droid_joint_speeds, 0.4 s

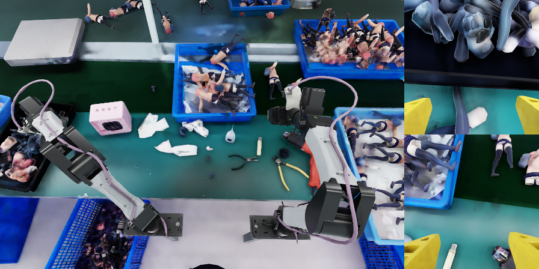R joints -7 80 61 -28 -12 -12, 386 -239 177, 68 13 -72, 18 -98 -1, 67. L joints 50 125 102 -40 -8 -38, 318 651 78, 17 44 -88, 98 -4 17, 81. Camera -96 46 890, 47 2 -88, 2 -100 -1

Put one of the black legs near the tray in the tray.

[0.00, 0.00, 0.00, 0.00, 0.00, 0.00, 0.29, -0.05, 0.05, -0.08, 0.06, -0.04, -0.05, 0.14]
